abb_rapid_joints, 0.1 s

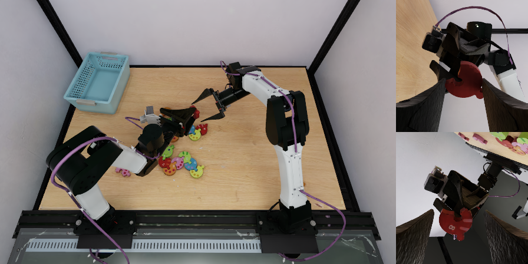R joints 18 135 110 -62 -64 63, 371 -11 158, -25 86 -44, -75 -46 -47, 69. L joints -39 101 28 72 -11 -91, 346 18 178, 88 -47 -1, 1 0 100, 49. Camera -119 -3 849, 50 0 -86, 0 -100 0
T_ROB_R: MoveAbsJ [18.2,134.6,109.8,-61.8,-63.8,62.6], vmax, fine, tool0;
T_ROB_R: g_MoveTo 68.6;
T_ROB_L: MoveAbsJ [-39.4,101.4,28.5,72.1,-11.0,-91.1], vmax, fine, tool0;
T_ROB_L: g_MoveTo 49.0;

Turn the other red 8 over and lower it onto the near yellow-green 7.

T_ROB_R: MoveAbsJ [19.5,130.4,106.6,-58.4,-63.7,65.6], vmax, fine, tool0;
T_ROB_R: g_MoveTo 68.0;
T_ROB_L: MoveAbsJ [-39.3,101.4,28.5,71.8,-10.8,-91.1], vmax, fine, tool0;
T_ROB_L: g_MoveTo 36.1;
